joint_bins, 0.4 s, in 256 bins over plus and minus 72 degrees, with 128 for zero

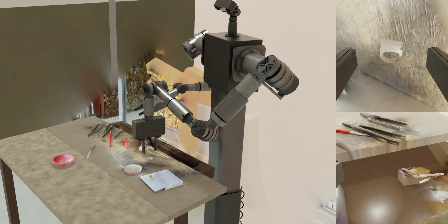R joints 60 -72 -77 -119 29 24 -8, 366 -419 72, 93 0 -37, 1 -100 1, 80. L joints -129 -102 152 -84 -31 111 12, 457 74 57, 0 0 -100, -99 -13 0, 53. Camera 954 1673 859, -33 -88 -34, -94 35 0

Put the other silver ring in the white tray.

128 128 128 128 128 128 128 255 129 131 129 127 128 126 133 147
